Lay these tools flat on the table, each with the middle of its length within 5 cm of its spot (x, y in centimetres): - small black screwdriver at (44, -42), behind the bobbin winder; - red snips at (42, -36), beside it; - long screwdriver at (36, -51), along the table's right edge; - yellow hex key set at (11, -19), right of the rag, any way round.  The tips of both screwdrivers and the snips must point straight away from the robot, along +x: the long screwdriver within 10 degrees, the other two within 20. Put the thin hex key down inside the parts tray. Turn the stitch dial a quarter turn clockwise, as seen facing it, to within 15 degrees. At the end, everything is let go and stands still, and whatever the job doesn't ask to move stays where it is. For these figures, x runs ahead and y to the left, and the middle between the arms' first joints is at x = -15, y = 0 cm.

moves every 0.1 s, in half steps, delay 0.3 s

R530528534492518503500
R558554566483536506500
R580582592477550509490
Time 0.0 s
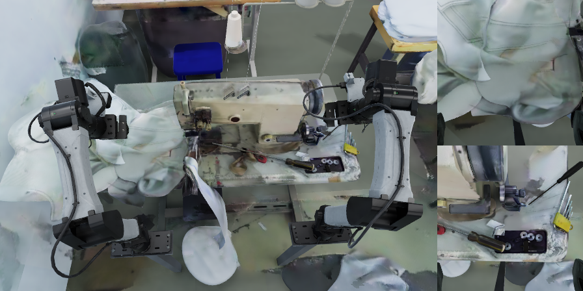C560 R590666370497588547600500507099 L414666363499589546600499503098

R587586601477552509490
R584578596483552508484
R580570594485552506489
R577574589487552504484
R575582587485552504489
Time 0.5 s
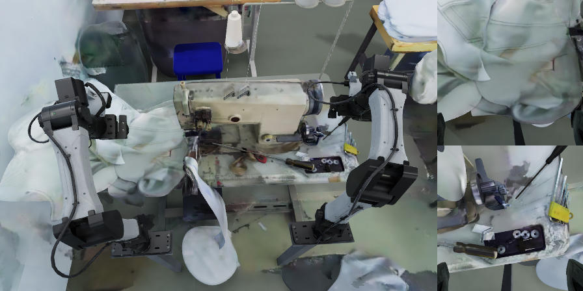C560 R602683384501596528598505481085 L414666363499589546600499503098

R572590578487552504484
R572592576487552504490
R569592570490550503485
R567592570490550503489
R562590561490546501494
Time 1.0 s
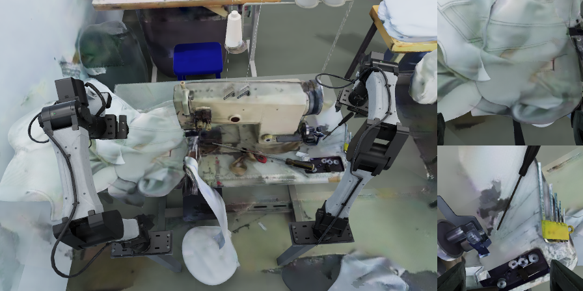C560 R616703401503599514588504452059 L414666363499589546600499503098

R557588554492546501500
R549580541492538501500
R544572534494532501500
R530544518494522499500
R516522502494514499500
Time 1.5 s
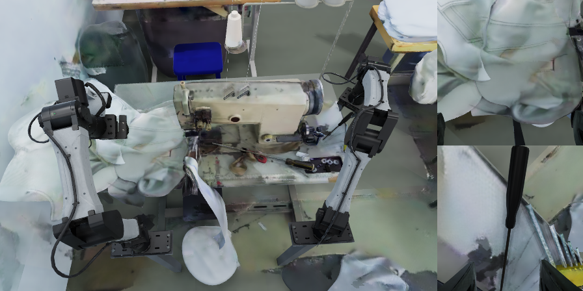C560 R627722415505600508572502430049 L414666363499589546600499503098

R507506491494508499500
R505500491496506499500
R505502491
R503502492
R503502492
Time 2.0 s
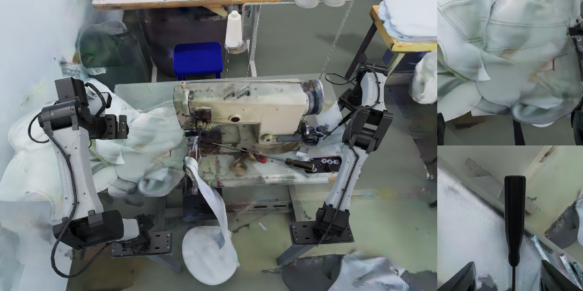C560 R631727419506600508566502425049 L414666363499589546600499503098

R503502496
R502502498
hold
hold
hold
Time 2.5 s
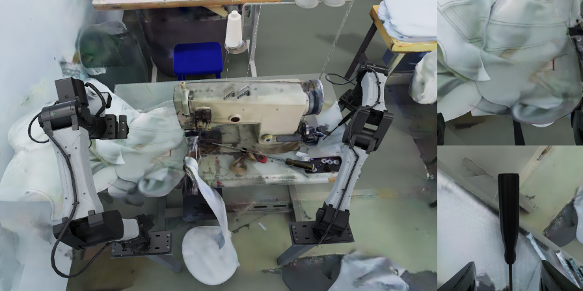C560 R631727418506600506564501423049 L414666363499589546600499503098

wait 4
R507522507
R514538514
R518548517500498500500
R518540515
R516528514
R514516518504496499500
R512514518504496499500
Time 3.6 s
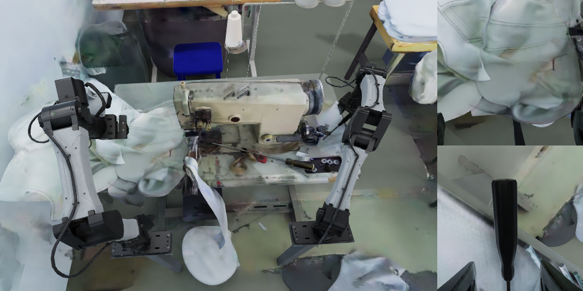C560 R633734418505600503563499423049 L414666363499589546600499503098

R508516515
R505516507
R507514509
R509512511
R509512511
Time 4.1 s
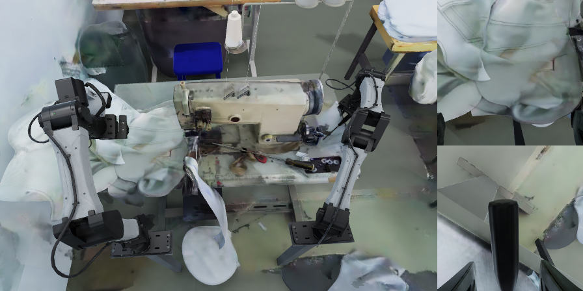C560 R635738420505600504563499423049 L414666363499589546600499503098

R507508509
R503504506
R503500506
R503498506
R501498504
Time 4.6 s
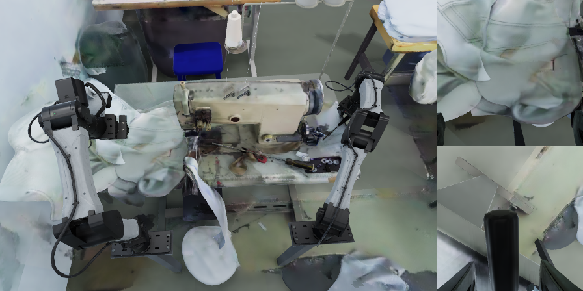C560 R635741420505600503563499423049 L414666363499589546600499503098

R501498504
hold
hold
hold
hold
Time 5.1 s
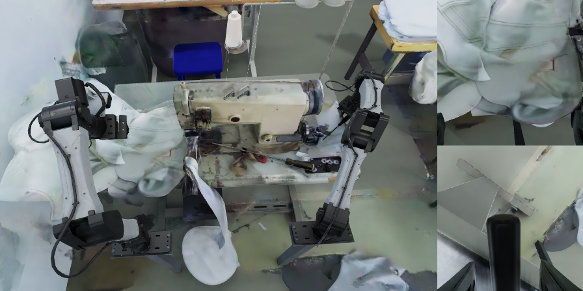C560 R636741421506600504564500423049 L414666363499589546600499503098

hold
hold
R498500500500500500460
R498500500500500500460
R499486494500500500470
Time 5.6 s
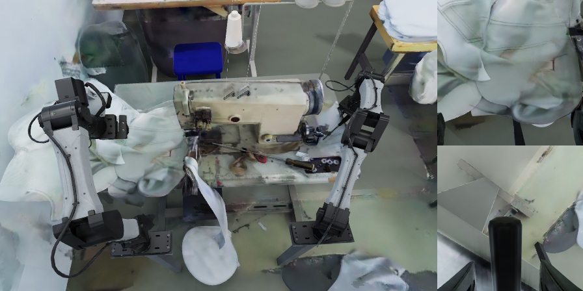C560 R636741421506600505565500424049 L414666363499589546600499503098

R500472488502498500484
R499456466500500500484
R499438449500500500484
R503438464
R506444489506500497490
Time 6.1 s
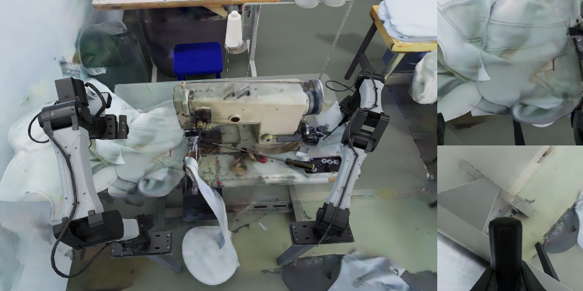C560 R636741420505600504565500424017 L414666363499589546600499503098

R503458505508500497490
R499470506506498497490
R499470506506498497490
R499470506506500497490
R499470506506500497490
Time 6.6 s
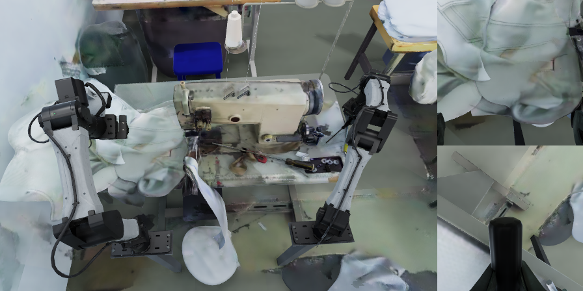C560 R636736414504600502564499423017 L414666363499589546600499503098

R499474506
R499486504
hold
R498506500
R500506500
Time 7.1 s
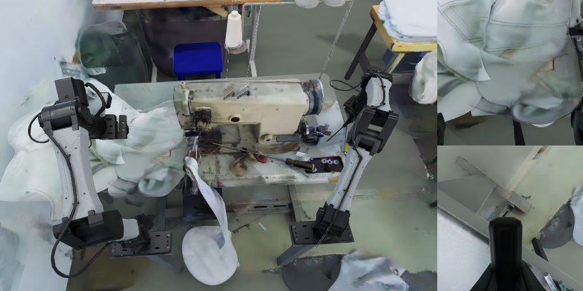C560 R636732415506600506565501424017 L414666363499589546600499503098

R500506500
R500506500
R500506500
R500506500
R500504500
R500504500
R500504500
R529496498502532498490
R559486494506562497490
R569488499508580497490
R569500495506588499490
R533518496502588502490
R494530499497584506490
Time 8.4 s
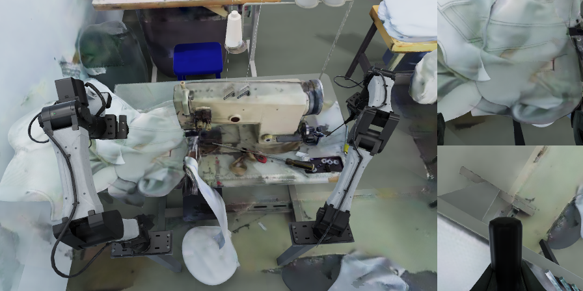C560 R641728417509599510549505413017 L414666363499589546600499503098

R453528504495580509490
R426522512495578509490
R404520509493574509490
R395518504493572509490
R396522492489568509490
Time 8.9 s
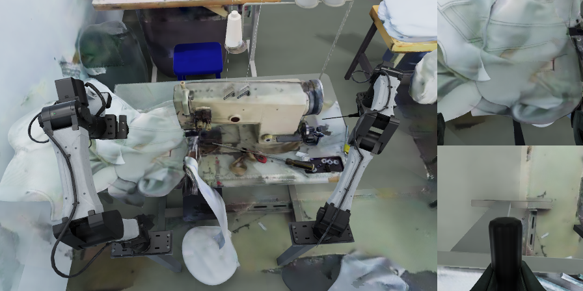C560 R644728418512599508504508400017 L414666363499589546600499503098

R401522485489566509490
R418512491493552505490
R432506499498540502490
R458506498500528500490
R478514495500518500490
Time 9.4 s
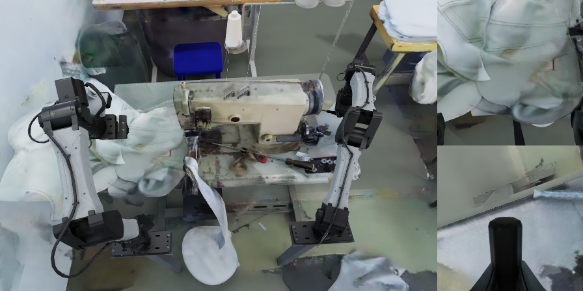C560 R622734421508600499464502407017 L414666363499589546600499503098

R495516489500510500490
R499512494500506500490
R500498498
R502488500
R501488496
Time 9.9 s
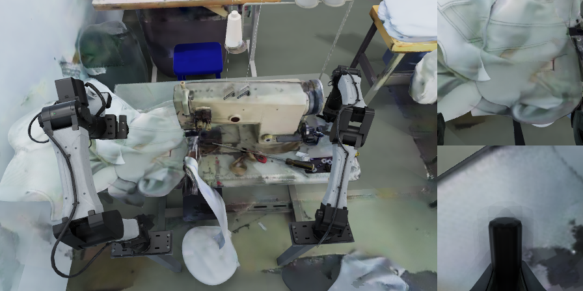C560 R615740419506600494455498411017 L414666363499589546600499503098

R501488496
R501488496
R501488496
R501488496500502498533
R501488496500502500533
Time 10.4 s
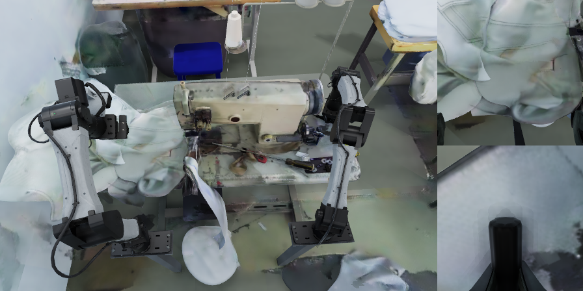C560 R615741420507600496455499411017 L414666363499589546600499503098

R501488496500500500526
R501492496
R501496494
R501500494
R499504494
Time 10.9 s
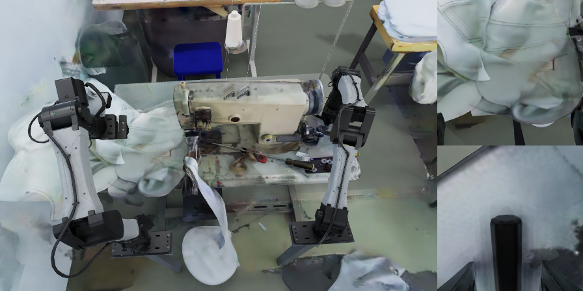C560 R616739420507600497454500411049 L414666363499589546600499503098

R499504494
R501504496
R501504496
hold
hold
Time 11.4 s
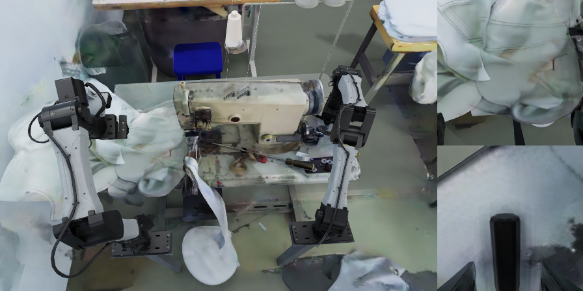C560 R615739419507600496454500411049 L414666363499589546600499503098

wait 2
R500456500
R500412498
R502416502498456500500
R499460494490410503500
R494526473471374502500
R495544477469354502500
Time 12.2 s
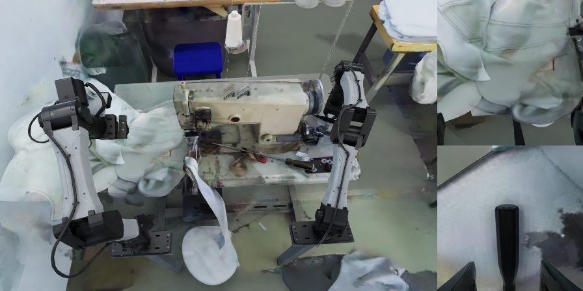C560 R616724423509600504457507410049 L414666363499589546600499503098

R498542488475344503500
R501538494477340503500
R500536498479338503500
R501528504483338504500
R501528506483336504500
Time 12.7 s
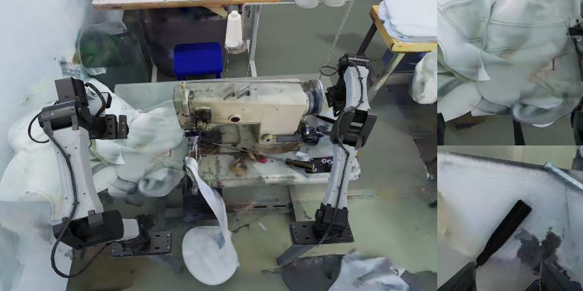C560 R615724419507600498536495407049 L414666363499589546600499503098

R501528506483336504500
R503528508485334504500
R503530508485334504500
R501530508485334504500
R501530508485336504500
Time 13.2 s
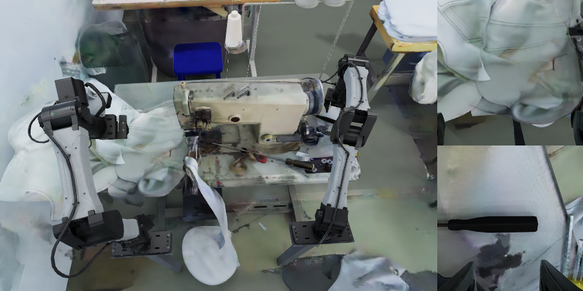C560 R615724418507600497595492469049 L414666363499589546600499503098

R501530508485336504500
R501528510485336504500
R501528510489380505500
R499528510494424503500
R499528510495460503500
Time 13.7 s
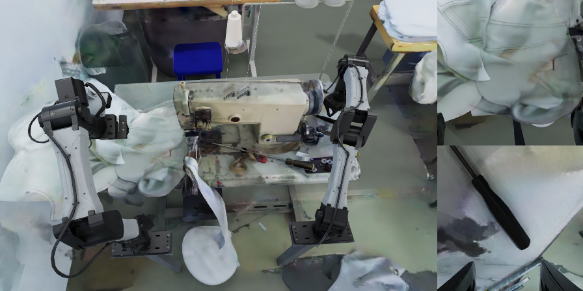C560 R616724418508600496573497569049 L414666363499589546600499503098

R499528510498480502500
R499526510498490502500
R499526510500494502500
R499526510
R497520506
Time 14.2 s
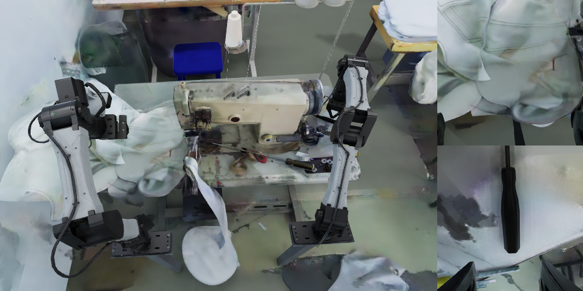C560 R616724418509600496548499588049 L414666363499589546600499503098

R495516503
R496510499
R496506499
R496502499
R496500497
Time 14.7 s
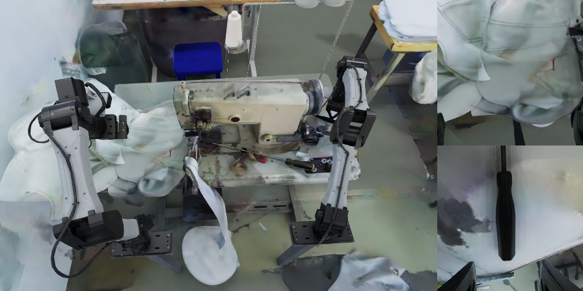C560 R616727420509600496546499589049 L414666363499589546600499503098

hold
hold
R498494502
R500494502
R500494502
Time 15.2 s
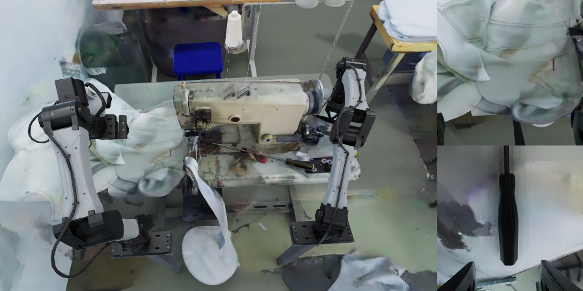C560 R616728419508600495546500589049 L414666363499589546600499503098

R500494502
R500494502
R497496508507500509500
R496498514511498520500
R496498518517496526500
R498500518520494531500
R498496512521494535500
R497480510525494538500
R501456520532494531500
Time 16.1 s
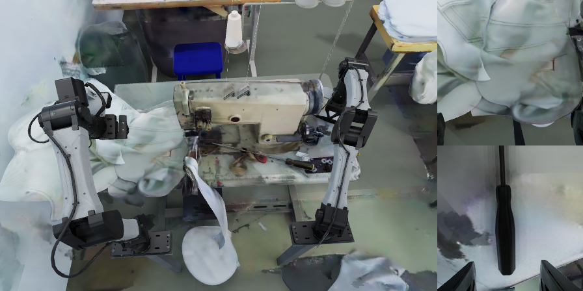C560 R615731421497600499547502588049 L414666363499589546600499503098

R504442527537496523500
R499466522530494514500
R494494513519494509500
R493514509512494504500
R497512510510496501500
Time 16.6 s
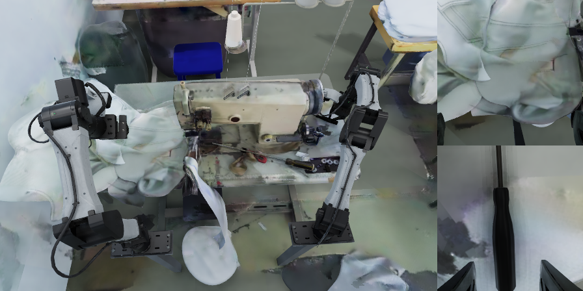C560 R616732421479597510548502588049 L414666363499589546600499503098

R497508508508496501500
R499500508510496499500
R499498506508496501500
R497500504506496501500
R499492506508496499500
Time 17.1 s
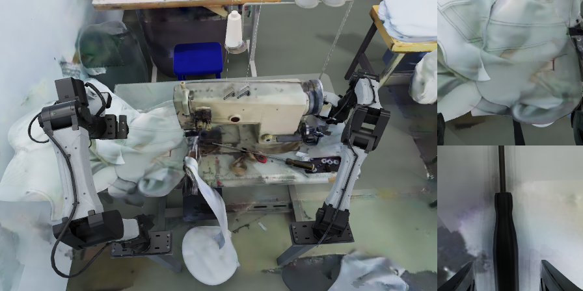C560 R615737420476597510547502588049 L414666363499589546600499503098

R497496504506496501500
R496500499
R496498499
R496498497
R496498497
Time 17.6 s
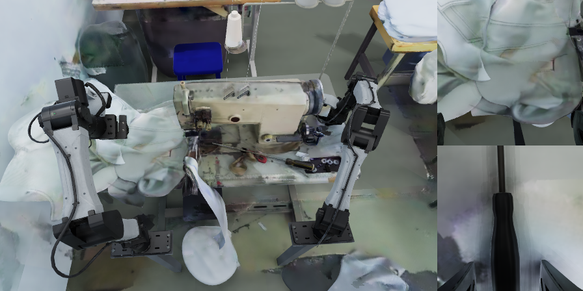C560 R615740420476596511547502588049 L414666363499589546600499503098

R496498497
R496498497
R496498497
R496498497
R498498498
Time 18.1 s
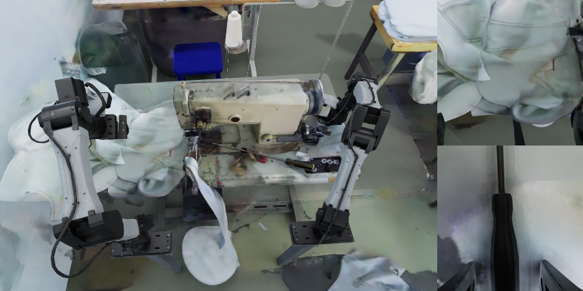C560 R615740420476596512547500589049 L414666363499589546600499503098

hold
hold
hold
hold
hold
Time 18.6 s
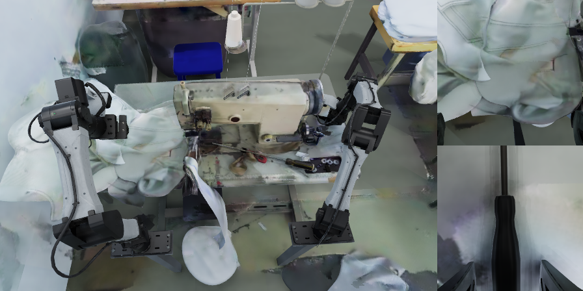C560 R615740420475596513545500589049 L414666363499589546600499503098

hold
R499498492496500501460
R496498485492500501460
R496482485492500501469
R496468485492500501483
R501446496498500500483
R508426515506500497483
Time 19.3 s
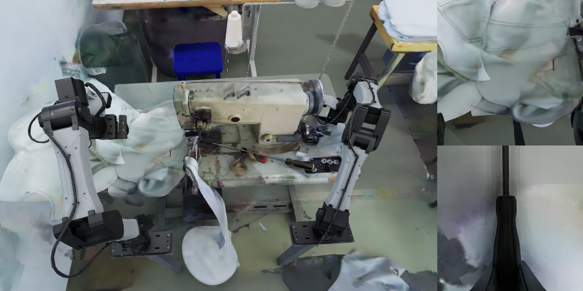C560 R614740419474596511545502589017 L414666363499589546600499503098

R509438519509500495490
R506458513506502497490
R502482500
R502488498
R502488500
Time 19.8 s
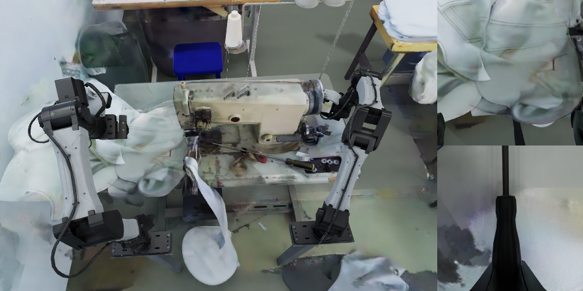C560 R614732420475596512545501589017 L414666363499589546600499503098

R502488500
R502488502
R504488503
R504488503
R503488505
R503488505
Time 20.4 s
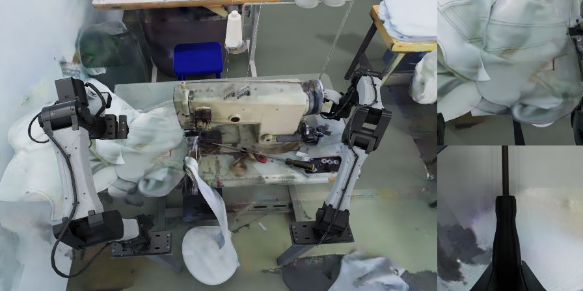C560 R614732420474596511545502589017 L414666363499589546600499503098

R503488505
R503492505
R503496505
hold
hold
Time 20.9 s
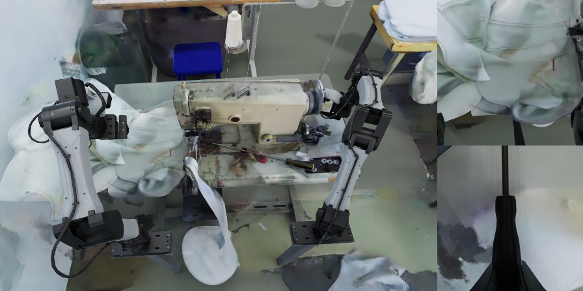C560 R614731420475596512545501589017 L414666363499589546600499503098

R500504498
R500504498
R500504498
R500504498
R500504498
hold
R500504498
R500504500
R504502519500532500490
R509502536500564500490
R510500546502580500490
R505498549504584501490
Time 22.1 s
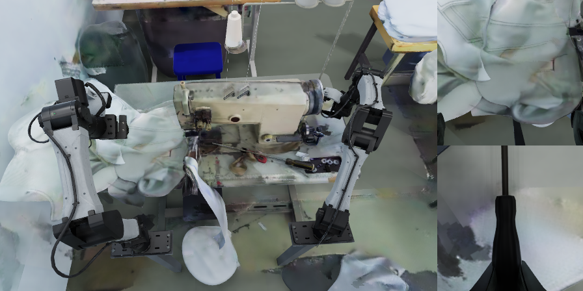C560 R615730420475596512547500588017 L414666363499589546600499503098

R500494546504582501490
R494492548506578501490
R487490549506576499490
R486492545506574499490
R486494545506568499490
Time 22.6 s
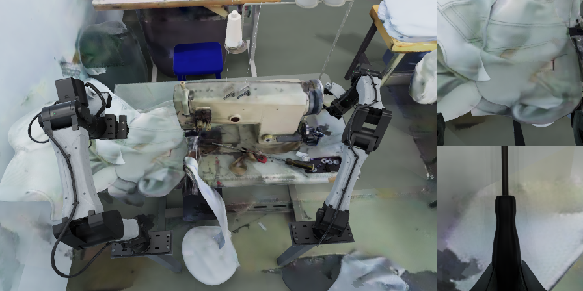C560 R617731425484597519584503555017 L414666363499589546600499503098

R484496544506564499490
R483498548510550497490
R483500554513538496490
R490516547511524495490
R495534536508514497490
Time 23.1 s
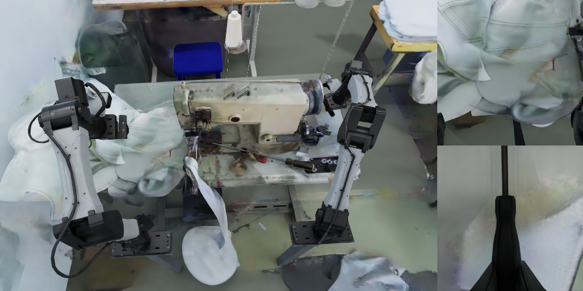C560 R614732430492597522598503521017 L414666363499589546600499503098

R499546524505508497490
R498558516
R496556512
R496548512
R496536516
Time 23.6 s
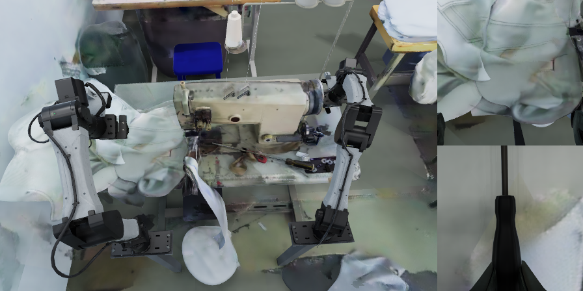C560 R613732433497596526600501507017 L414666363499589546600499503098

R496532516
R496528516
R496528516
R494528511500498500533
R493526507498498500533
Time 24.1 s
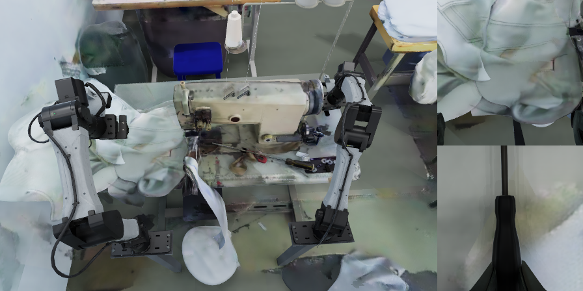C560 R613735433497597526600501506017 L414666363499589546600499503098

R494522501496498501526
R498510500
hold
R502492500
R502490502
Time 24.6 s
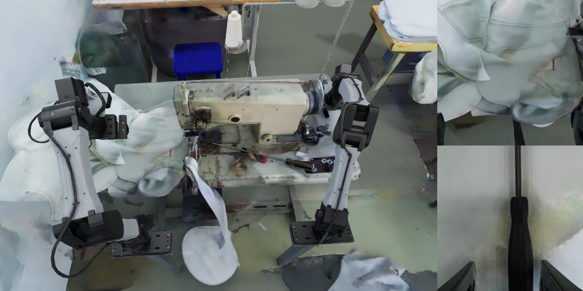C560 R612740434497597526600501507049 L414666363499589546600499503098

R502492500
R500494498
R501500496
R501504494
R501502496
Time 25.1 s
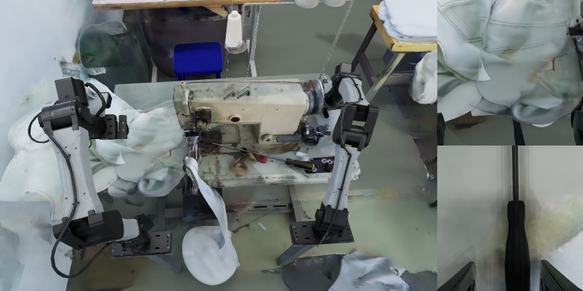C560 R612738435498596527600500507049 L414666363499589546600499503098

hold
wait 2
R503484492498500502500
R506466487494500501500
R504446501502492500500
R504436519510484497500
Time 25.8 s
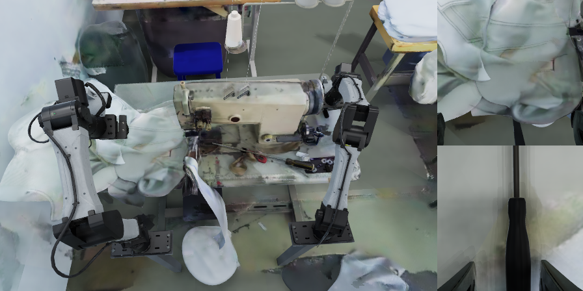C560 R612738434497597525600501507049 L414666363499589546600499503098

R507452479506472501500
R513468435500464502500
R519476390494456503500
R525454378500452502500
R522440384512446502500
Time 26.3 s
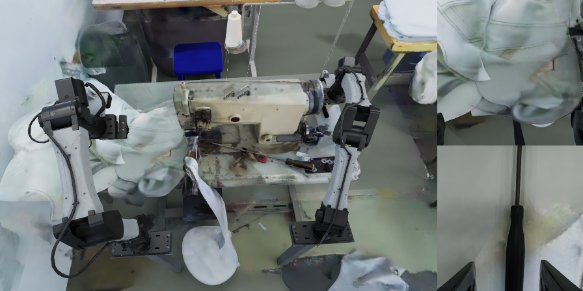C560 R612732434495596526599501515049 L414666363499589546600499503098

R514444385514444502500
R498458379514442502505
R489472375514442502505
R469480375514442502500
R456482381514444502500
